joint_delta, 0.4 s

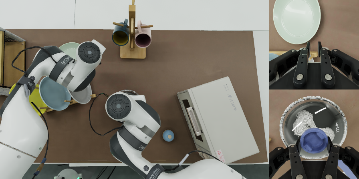R joints 18 19 29 -101 -10 117 87, 450 38 125, 0 -1 -100, -58 -81 0, 58. L joints -20 26 -6 -91 28 117 -45, 673 249 102, 15 32 -93, 21 -93 -29, 22. Camera 451 0 864, 12 -1 -99, 0 -100 1

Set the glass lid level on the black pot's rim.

R503496500487500510505460 L500500500500499500500500
